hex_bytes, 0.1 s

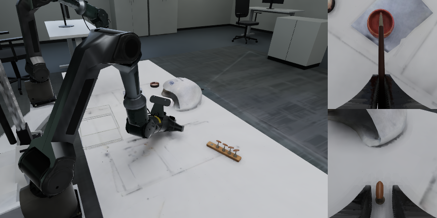R 23 447 680, 42 45 79, 88 0 -47, 22. L -231 320 997, 27 95 -14, -45 0 -89, 6. Camera 458, 0 50 87, 100 0 0

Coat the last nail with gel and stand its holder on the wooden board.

7F78047FF800800800C3C8037FB804800800800FFF
